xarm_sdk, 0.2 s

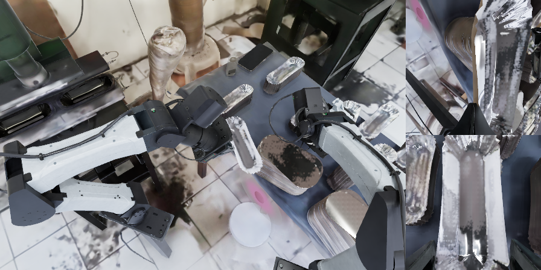R 373 -175 140, 54 -34 -77, -55 -83 -1, 63. L 202 54 218, 41 -52 -75, 46 -59 66, 0. Camera -120 1 790, 49 19 -85, 36 -93 0
right.set_servo_cartesian([372.9, -174.8, 139.6, -178.9, -39.6, -34.3])
right.set_gripper_position(548)
left.set_servo_cartesian([202.4, 53.7, 218.1, 138.6, -0.2, 37.8])
left.set_gripper_position(1)

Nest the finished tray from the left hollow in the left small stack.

right.set_servo_cartesian([379.6, -193.5, 147.0, -180.6, -43.8, -36.8])
right.set_gripper_position(436)
left.set_servo_cartesian([197.8, 57.5, 209.2, 140.7, 0.2, 37.8])
left.set_gripper_position(0)
